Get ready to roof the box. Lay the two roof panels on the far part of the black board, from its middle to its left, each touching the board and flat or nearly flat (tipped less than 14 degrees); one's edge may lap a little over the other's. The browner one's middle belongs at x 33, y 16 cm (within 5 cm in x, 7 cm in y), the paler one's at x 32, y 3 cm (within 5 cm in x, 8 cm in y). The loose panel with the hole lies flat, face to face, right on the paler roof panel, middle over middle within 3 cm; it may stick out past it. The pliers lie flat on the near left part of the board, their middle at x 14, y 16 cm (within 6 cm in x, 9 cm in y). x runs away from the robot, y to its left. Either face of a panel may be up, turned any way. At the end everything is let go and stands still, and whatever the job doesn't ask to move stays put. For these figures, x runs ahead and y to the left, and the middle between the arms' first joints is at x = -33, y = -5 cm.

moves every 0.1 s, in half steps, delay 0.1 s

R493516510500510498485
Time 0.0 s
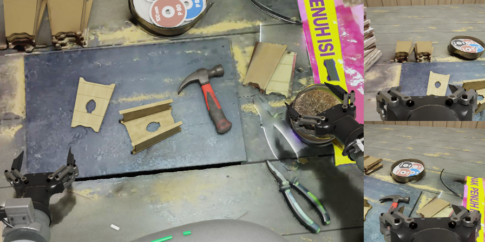C574 R565756338462556574589501545097e581708193 L429758309493559580600501508097e442703158

R487530517500518496485
R466550527496530498488e449516506
R461566535494540496500e434520517
R445574536490540493500
R443578538486542495500
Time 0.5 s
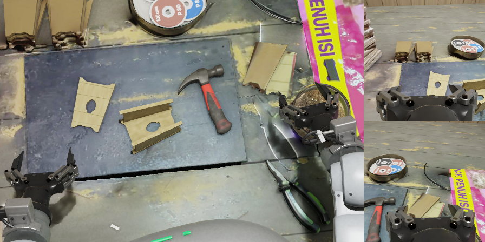C574 R563767345486560579598495521082e571711196 L429758309493559580600501508097e442703158

R443576540484544497500e460524571
R445580538482542497500e485524591
R447578538478538496500
R453576538476540496500
R457564533478536498500e478506625
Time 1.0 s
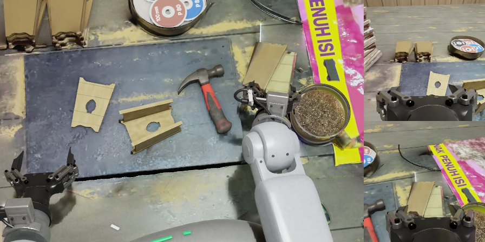C574 R554785355520571567598491480082e558717216 L429758309493559580600501508097e442703158

R462558527480528498500e485498615
R482544519484520499500
R489532515488514499500
R494520504494508502500e497496534
R496506504e505498514
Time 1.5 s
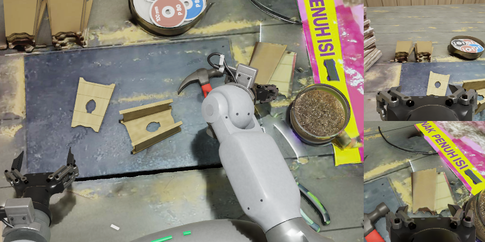C574 R547796360532580551591488461082e553717239 L429758309493559580600501508097e442703158

R504500500
R504500500
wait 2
R515514519492496501500
R527528536484492505500
R540538557477498506500
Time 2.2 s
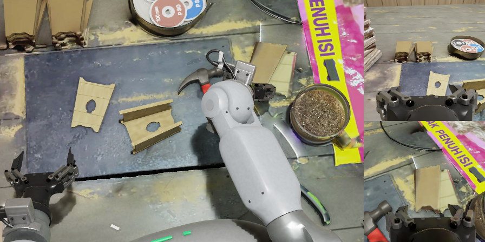C574 R547799362530583548592488464082e554716244 L429758309493559580600501508097e442703158

R541548561473506508500e520456632
R527548542481508507500e519458612
R530544522490506497500
R514546497492504497500
R504530498
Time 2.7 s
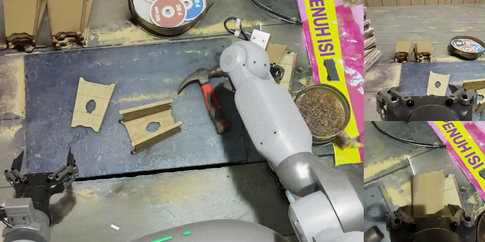C574 R553810373527590534592487462082e557708266 L429758309493559580600501508097e442703158

R498516498498500500468e513492515
R498506498500500500468e515496507
R508496505500498498476
R506496502500500500484
R502498502500500500484
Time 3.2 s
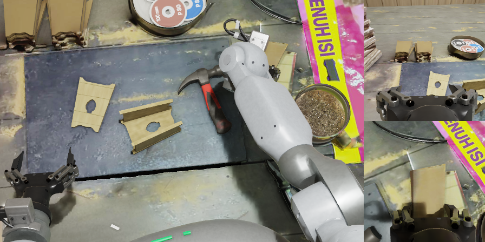C574 R553813373527590533591487462066e558707269 L429758309493559580600501508097e442703158

R502498502500500500484
R500480500
R496462500502498500490
R482440501505492510490
R470430496505486518490e565516459
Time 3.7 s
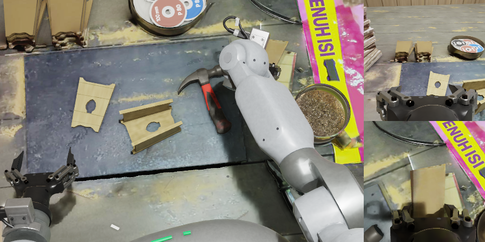C574 R552808372525591533592488464066e560708267 L429758309493559580600501508097e442703158

R478438502507488517490e570506473
R489450507507488511490
R494478498504492506490
R500492500
hold
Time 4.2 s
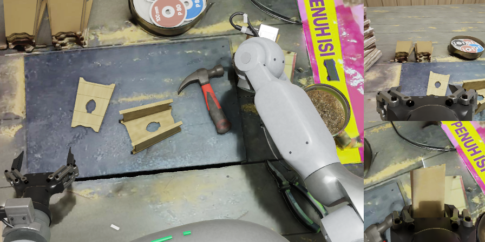C574 R547797371512592538596500471066e571710260 L429758309493559580600501508097e442703159

hold
hold
R484490497510498501490 L512506527
R467482491518494501490 L522512554500500504500
R447476484522474506490 L539520593498500506500e481542591
R441468485522458506490e596484477 L545526616498500506500e477546617
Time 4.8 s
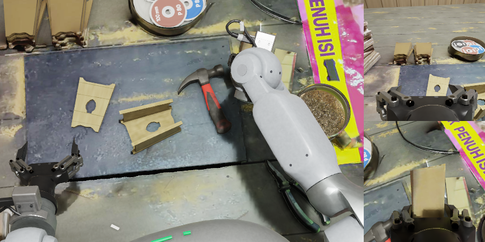C574 R542795370508588546597503476066e574711256 L431760316491559580600503508097e442707167

R455468486518450503490e614466501 L550522632497502508500
R461470487514444501490 L548524632495502508500
R467476485510442501490 L546516636e495524644
R465478485506442500490e587436545 L536514635498500504500e487510645
R471476490504442498490e575426564 L529510637498500506500
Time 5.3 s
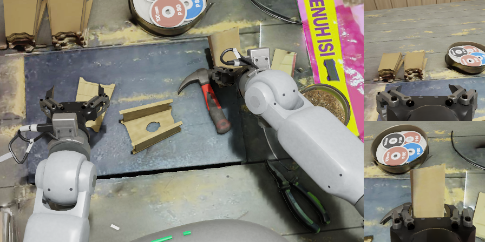C574 R527788367478582554597510523066e595703257 L442763350489559580599508508097e441715200

R475476492502442496490 L533506637
R475484486498442494490 L527498639e501474646
R473482488498442494490 L519490638e490458648
R473482490499442492490e508430579 L541492620494518502500
R475486490499442488490e494432582 L571500596490532499500
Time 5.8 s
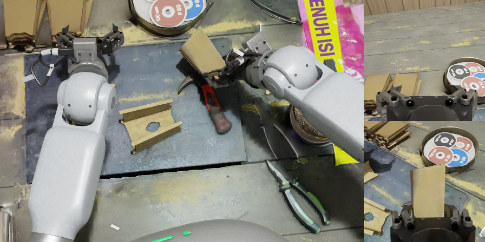C574 R516782363455582536571509570066e606687272 L450760385490560579599509506097e440710235

R475486490499442486490 L586508559488542499500
R473490488497444486490 L594510533486548501500e454440579
R465486491499444484490 L588516505484552503500e447440568
R463484491501444484490 L577510494486554505500
R467486491503450484490 L572514474488554505500
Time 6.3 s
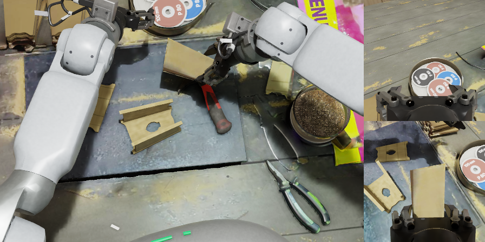C574 R509777360453588510528504596066e600674290 L475761396523568570593506464097e433696257

R472488494505456486490 L563512463487554507500
R476492494503468490490 L550512448487556509500
R482494497503478492490 L541508443489556509500e475442542
R490498499502488496490 L523510434489556511500e475446536
R494498500 L514512425489556513500
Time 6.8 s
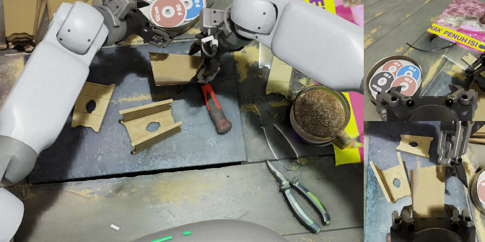C574 R503775358460592499498500600066e590667299 L492763383549576542562503422097e427684268

L500508424491556513500
L492508423493556513500
L477506432495550514500
Re498488506 L473504438495544512500
Re497488508 L471502456497532510500
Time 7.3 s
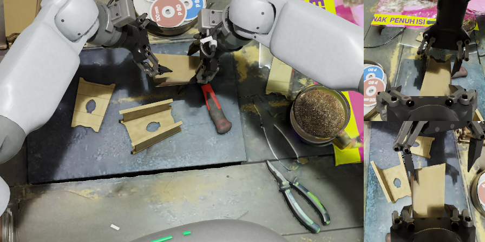C574 R503775358460592499497500600066e590667299 L492764364554583510517501402097e425674274

L474502470497524508500
L485502483500512504500
L494502498
hold
hold
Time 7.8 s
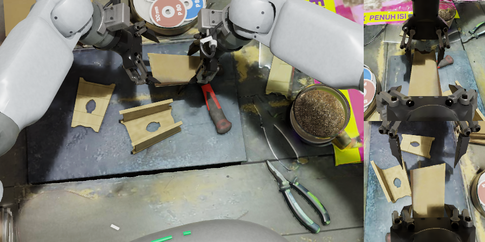C574 R503775358460592499497500600066e590666300 L489764358552585502504501400097e424672275

hold
L510524499500502502500
L522546500
L526552498
L516546499498502502500
L508532501
